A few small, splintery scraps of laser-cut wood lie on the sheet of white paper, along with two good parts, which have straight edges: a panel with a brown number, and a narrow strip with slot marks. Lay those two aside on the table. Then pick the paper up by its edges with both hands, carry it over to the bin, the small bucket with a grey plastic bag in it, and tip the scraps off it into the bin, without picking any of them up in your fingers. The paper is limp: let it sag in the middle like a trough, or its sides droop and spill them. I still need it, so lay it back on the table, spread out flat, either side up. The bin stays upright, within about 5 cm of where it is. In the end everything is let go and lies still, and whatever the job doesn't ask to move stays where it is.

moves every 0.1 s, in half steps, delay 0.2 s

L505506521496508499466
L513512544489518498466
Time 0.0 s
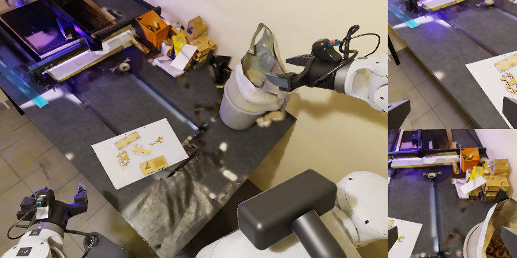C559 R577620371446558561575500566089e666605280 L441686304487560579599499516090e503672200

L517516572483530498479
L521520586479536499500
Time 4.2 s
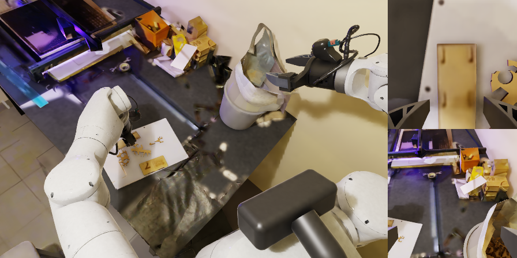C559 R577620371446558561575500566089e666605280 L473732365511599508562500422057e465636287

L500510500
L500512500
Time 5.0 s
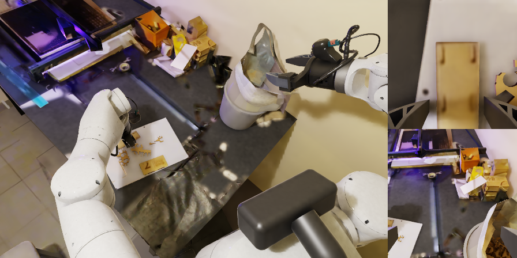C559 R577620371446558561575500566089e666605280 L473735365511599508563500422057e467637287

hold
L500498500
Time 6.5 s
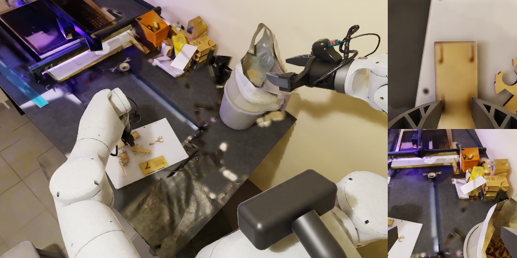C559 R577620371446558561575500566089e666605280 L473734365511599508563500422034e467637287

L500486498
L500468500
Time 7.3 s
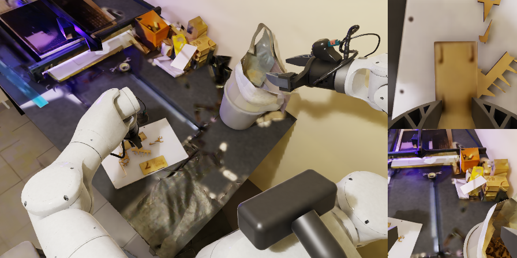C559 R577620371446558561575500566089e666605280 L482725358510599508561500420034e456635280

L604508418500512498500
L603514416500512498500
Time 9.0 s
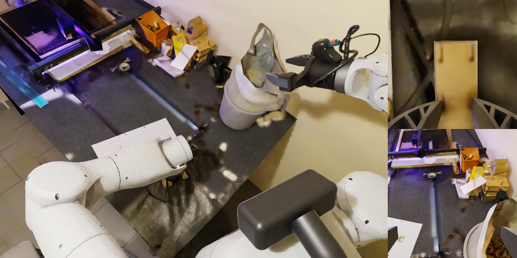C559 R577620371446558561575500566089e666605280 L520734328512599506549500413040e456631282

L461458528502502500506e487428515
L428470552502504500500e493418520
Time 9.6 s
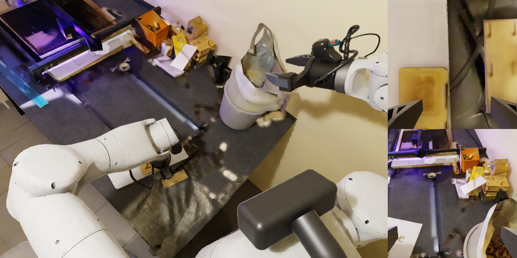C559 R577620371446558561575500566089e666605280 L507728338513599506546499411069e455618285

L489504507
hold
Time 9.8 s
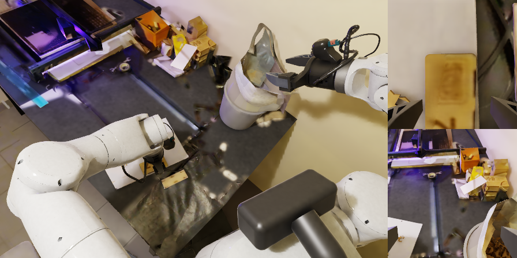C559 R577620371446558561575500566089e666605280 L502729341513599506545500411069e455617286

hold
hold
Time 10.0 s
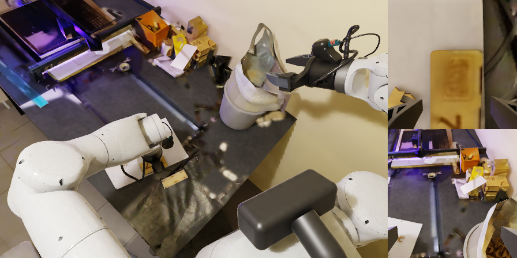C559 R577620371446558561575500566089e666605280 L501729342512599506545500411069e455617286

L500510500500502500494
L500520502500504500494
L501524498
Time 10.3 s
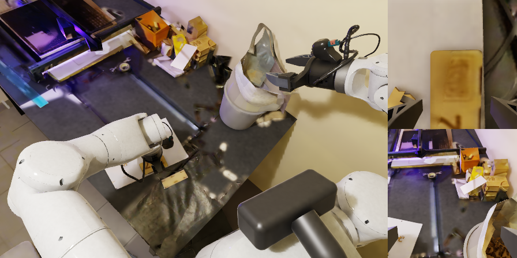C559 R577620371446558561575500566089e666605280 L501730342512599506545500411068e456617286

L501524496
L501516498
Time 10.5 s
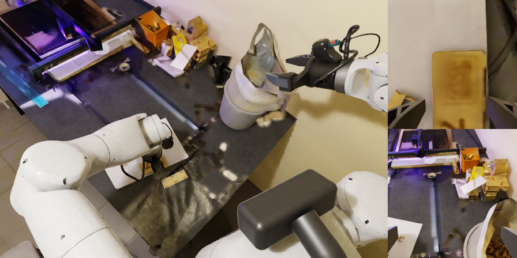C559 R577620371446558561575500566089e666605280 L501731342512599506544500410064e456618287

L501510498
L501506498
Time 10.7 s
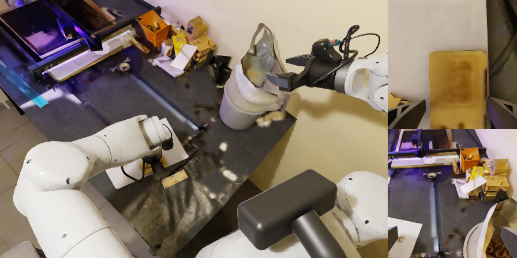C559 R577620371446558561575500566089e666605280 L501733342512599506544500410064e457619287

L500504498
hold
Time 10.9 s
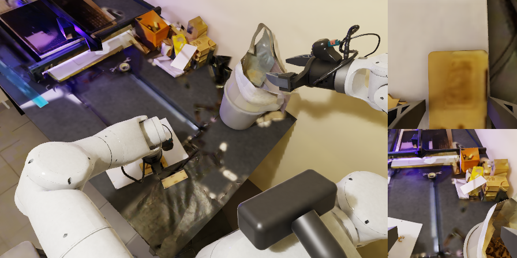C559 R577620371446558561575500566089e666605280 L501734342512599506544500410064e457619287

hold
L500502500500500500479
L500502500500500500479
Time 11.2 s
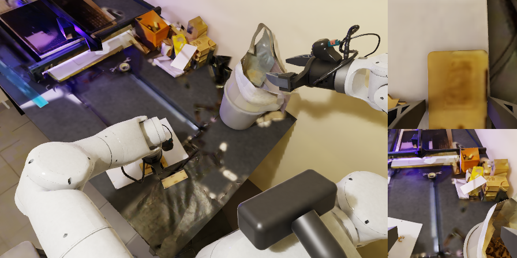C559 R577620371446558561575500566089e666605280 L501734342512599506544500410064e457620287

L500500500500500500488
L500500500500500500494
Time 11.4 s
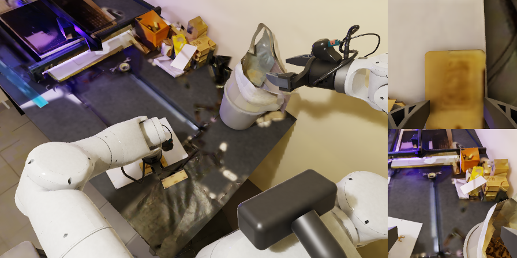C559 R577620371446558561575500566089e666605280 L501734342512599506544500410052e457620287

L500500500500500500494
L500500500500500500494
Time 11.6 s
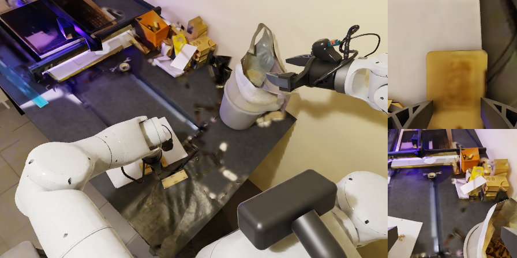C559 R577620371446558561575500566089e666605280 L501734342512599506544500410049e457620287

L500500500500500500504
hold
L501484498
L503468495
L500460482
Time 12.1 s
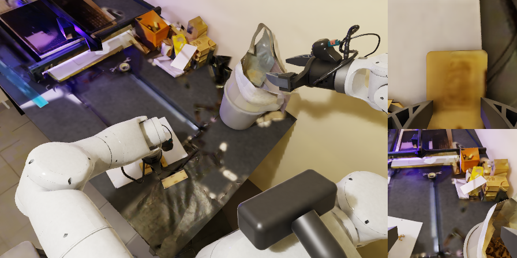C559 R577620371446558561575500566089e666605280 L501734342512599506544500410049e457619287

L494460466500496500500
L487474429
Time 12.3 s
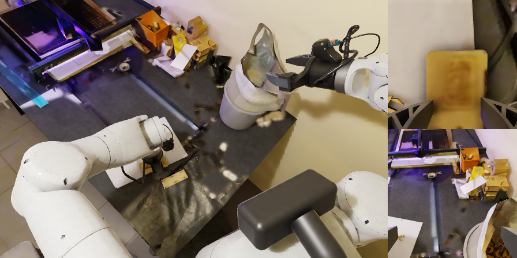C559 R577620371446558561575500566089e666605280 L502731341512599506544500410049e456618286

L485486405500494498500
L485506395500494498500
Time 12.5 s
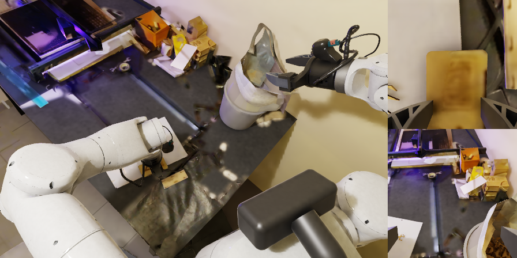C559 R577620371446558561575500566089e666605280 L501728336512599506545500411049e452616283

L484520401500494498500
L490532424
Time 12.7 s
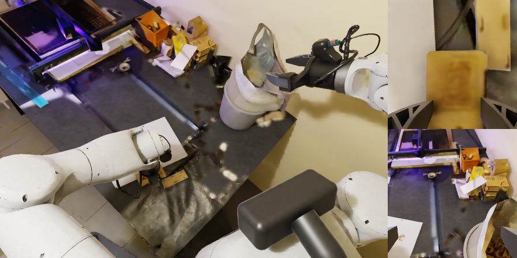C559 R577620371446558561575500566089e666605280 L499727327512599507546501411049e446615277

L494536448e492510485
L498526476e503500503
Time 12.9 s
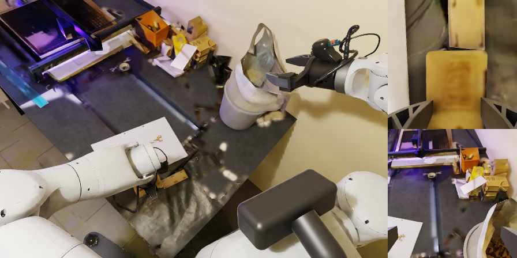C559 R577620371446558561575500566089e666605280 L498729318512599507548501412049e442617271

L499514488
hold
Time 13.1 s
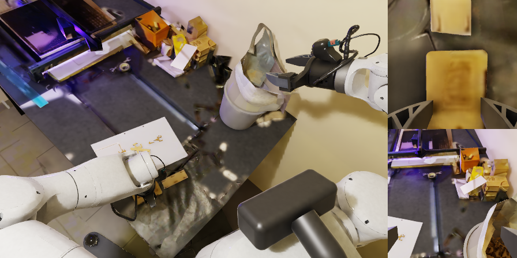C559 R577620371446558561575500566089e666605280 L497733314512599507548500413049e442618270

hold
hold
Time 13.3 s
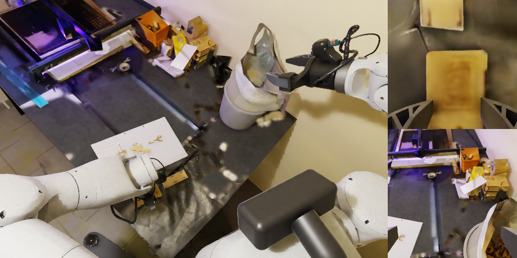C559 R577620371446558561575500566089e666605280 L498734313512599506548500412049e442617270

hold
R483522506500500500460 L500492500500498500514
R464544513500500500460 L500484500500498500512
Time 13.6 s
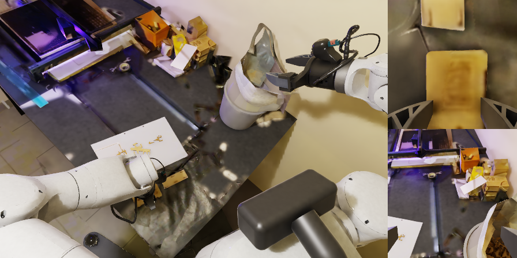C559 R577620371446558561575500566089e666605281 L497734313512599506548500412049e442617270

R444574514496500499466 L490472509504488499507
R434590516495500497484 L479462517506478499500
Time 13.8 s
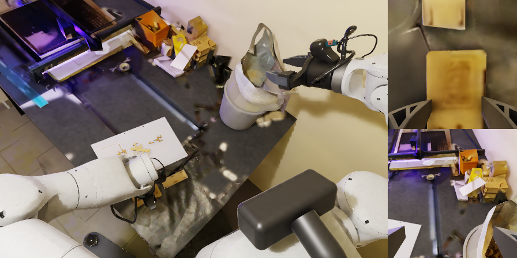C559 R575622372446557562575500566067e666604282 L497733313512599506549500413056e442617270

R427604511495498497494e483496582 L463466525510464498500e477486462
R424610510495498497500 L457474533514454497500e477494456
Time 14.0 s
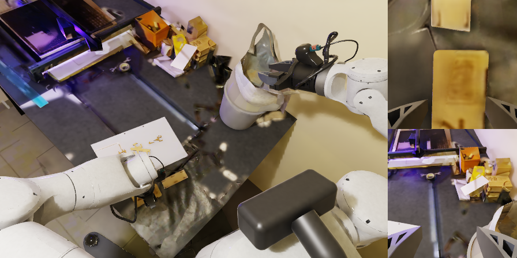C559 R570629375447558562576500565046e665604288 L496730314512599508553501415060e440616268

R429616505493500498500 L448482533514452497500
R431618502494500499500 L454488530511452495500
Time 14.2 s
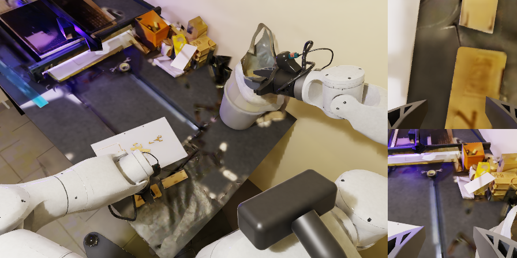C559 R563639377448559562576499565042e663604296 L492727317511598514565504424060e438615264

R436622501 L453494526511452495500
R440624500 L453496528513452495500
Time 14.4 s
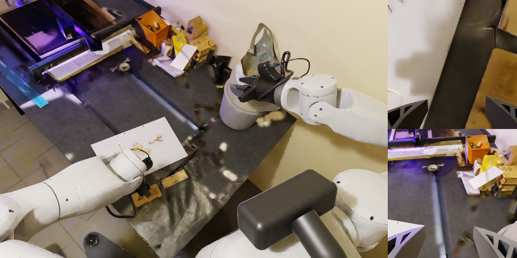C559 R556650378448559562577500564042e660607305 L487725321509597521577507437060e436616260

R446624499495500497500 L451498528511452495500
R446624499 L451500528511452495500
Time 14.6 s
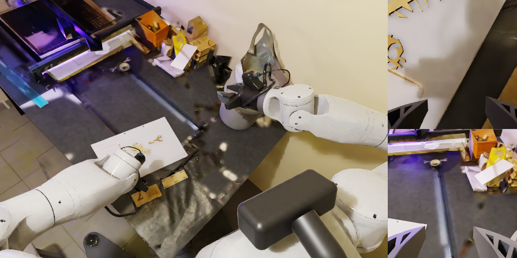C559 R549662379448559562577500564042e656611313 L482724325506596527587508452060e435618256

R445624501 L450502531511452495500
R447624502496502499500 L451504526511452495500
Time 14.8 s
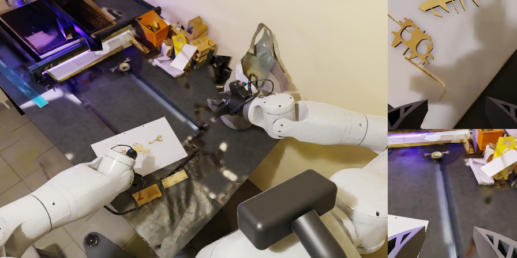C559 R544674379449560561577500564042e651616320 L477724328503595532594508468060e434620253

R445624503495504497500 L451504528512452497500
R443622501495504497500 L451506526511452495500
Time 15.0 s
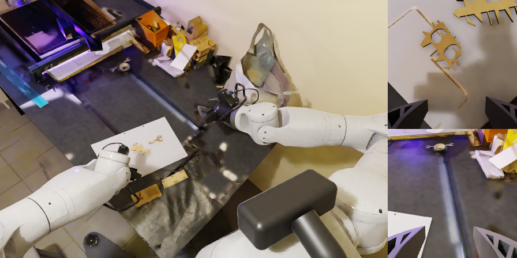C559 R539686380449560561577500564042e645623325 L472724332498593537599508486060e434621252

R440620500493508496500 L454510530511452495500e507534494
R442620499490510494500 L454512530512452497500e510538498
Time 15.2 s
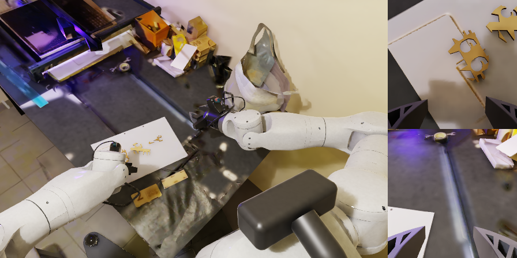C559 R533698381451562561578500562042e638630329 L467724335492591540600507504060e434623251

R441608496490512494500 L461518526511456495500
R449600494490516492500 L462520523509460496500
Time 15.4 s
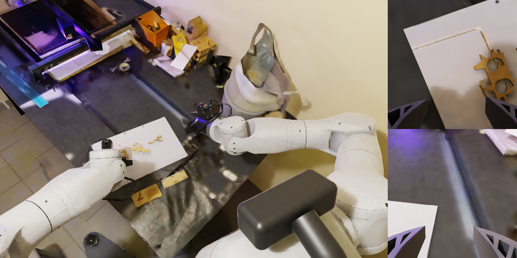C559 R527709382454564562580500560042e629637332 L461724339485589543597505522060e435626251

R457574492490514492500 L471522517507468496500
R467556491492510494500 L480526513505478497500
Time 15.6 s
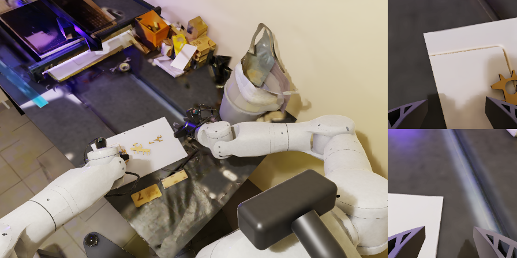C559 R522720382459567562583500555042e620643334 L457726342480588544593503538060e436629252

R483528496495506497500 L491520504501490498500
R493510498 L500508500
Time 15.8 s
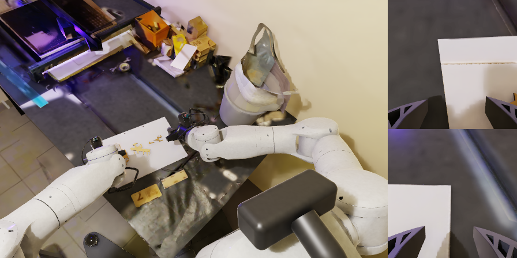C559 R518727381463570561586500552042e613647334 L453728343476587544588500547060e437631253

hold
hold
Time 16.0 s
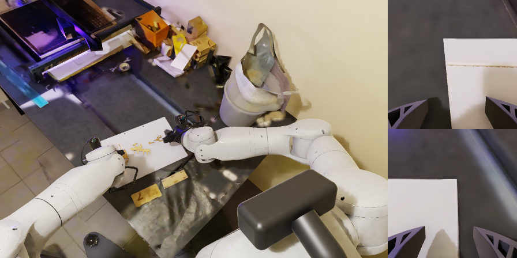C559 R517729380465571561586500550042e610649334 L453729344475587544587500550060e438633253

hold
hold
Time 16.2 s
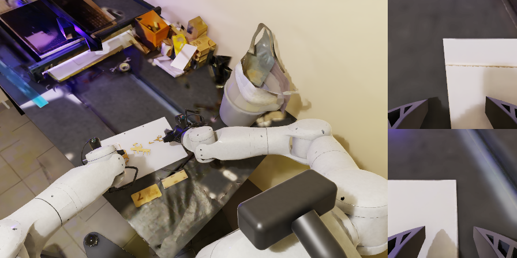C559 R517729381465571561587500550042e610649334 L453729344475587544587500550060e438633253

R504510501 L501510498500500500482
R506520501 L500520498500500500482
R504522499 L497522497500500500490
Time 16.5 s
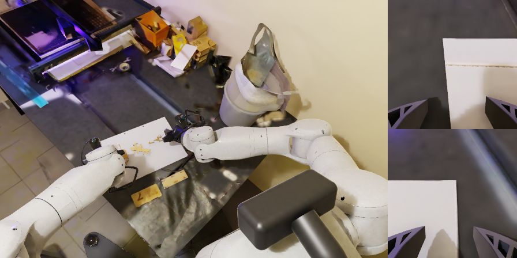C559 R517729381465571561587500550042e610649334 L453730344475587544587500550056e438633253

R501518498 L497518497
R500510498 L498510499
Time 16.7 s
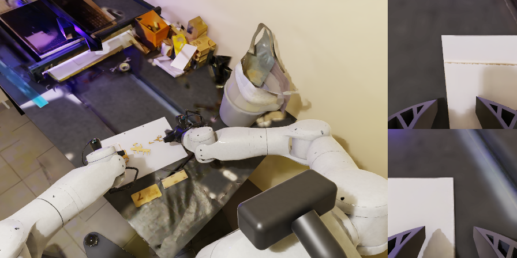C559 R517731381465571561587500550042e610649333 L453731344476587544587499550043e438634254

R500506498 L498506500
R500504498
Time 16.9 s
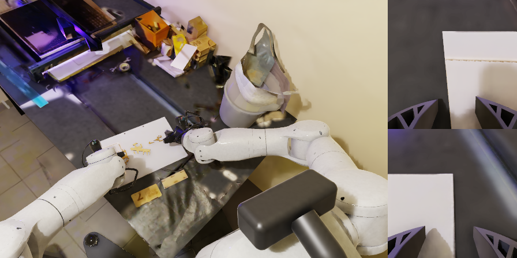C559 R518733381465571561587500550042e610650333 L453733343476587544587499550043e439634254

R500504498
R499504496
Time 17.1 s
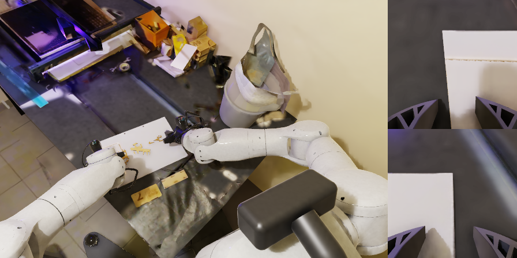C559 R517733381465571561587500550042e610650333 L453733344476587544587499550043e439634254

R499502496
hold
hold
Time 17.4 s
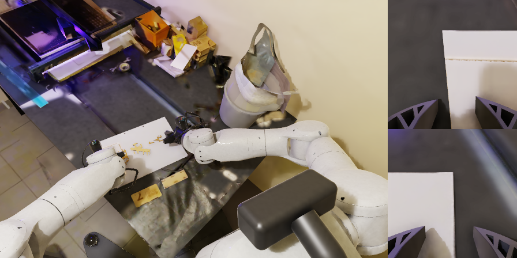C559 R517733381465571561587500550042e609650333 L453733344476587544587499550043e439634254

R500500500500500500460 L500500500500500500460
R500500500500500500460 L500500500500500500460
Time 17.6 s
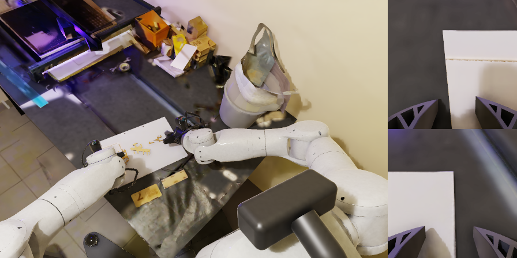C559 R517733381465571561587500550042e609650333 L453733344476587544587499550043e439634254

R500500500500500500472 L500500500500500500473
R500500500500500500491 L502500500500500500492
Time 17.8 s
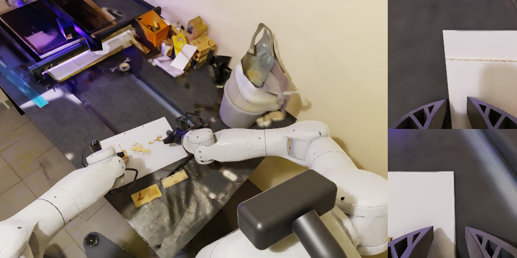C559 R517733381465571561587500550019e609650333 L452733344476587544587499550019e439634254

R500500500500500500492 L502500500500500500492
R500500500500500500492 L502500500500500500492
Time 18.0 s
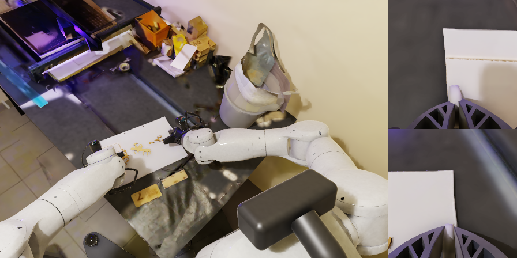C559 R517733381465571561587500550009e609650333 L452733344475587544587500550009e439634254

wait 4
R500482502 L505482503
R500464502 L507464504501500498492
R493440506502498501492 L519438518505498495492
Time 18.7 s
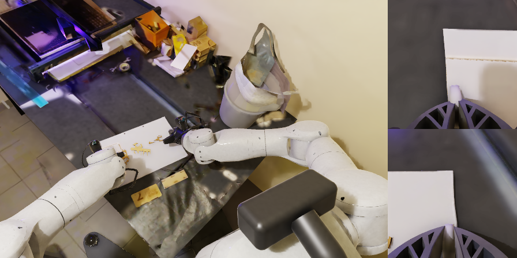C559 R518733381465571561587500550009e610650333 L453733343475587543587500550009e439634254

R485426508 L527426528507498494492
R479416517504498499492 L544416545508498490492
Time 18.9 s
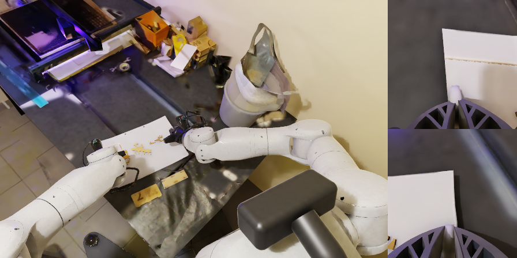C559 R518729380465572560586500550009e611649334 L454729344476587543586499550009e438633253

R475408524504496499492 L550410556509496487492
R475404535506494499492 L558404572513494487492e510504526
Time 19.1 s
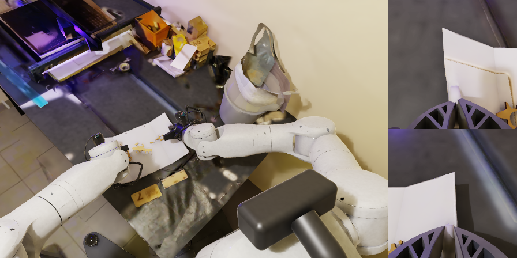C559 R516722381465571560586499551009e612646335 L458722346478587545586495551009e438631254

R481404542505494497492 L564404577515494486492e516510533
R495402557507494496492 L566408577516494482492
